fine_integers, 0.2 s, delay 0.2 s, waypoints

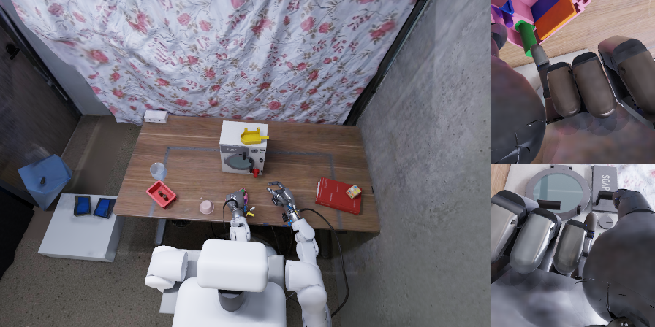R 449 -122 214, 22 96 16, -84 10 53, 27, tips -62 -143 232, -62 -180 230, -25 -141 141, -5 -144 132, 11 -151 128. L 417 9 81, 23 -4 -97, 77 62 16, 27, tips -70 146 216, -71 185 220, -35 149 125, -21 153 116, -2 162 108. Camera -126 -21 1383, 52 2 -86, 7 -100 2
44918,-12161,21403,-6108,14861,15448,2708,-6196,-14325,23166,-6199,-18030,23005,-2471,-14146,14110,-513,-14352,13152,1076,-15131,12818,41739,908,8124,12762,26234,967,2732,-6956,14556,21551,-7126,18531,21963,-3484,14921,12549,-2146,15347,11623,-249,16218,10835

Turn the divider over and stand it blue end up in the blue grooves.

44931,-12156,21625,-6218,14822,15391,2580,-6216,-14291,23176,-6192,-18014,23000,-2472,-14146,14110,-513,-14352,13152,1076,-15132,12818,43038,3577,7104,12737,26202,976,2592,-6991,14489,21571,-7098,18470,21949,-3486,14924,12543,-2147,15348,11621,-249,16218,10835
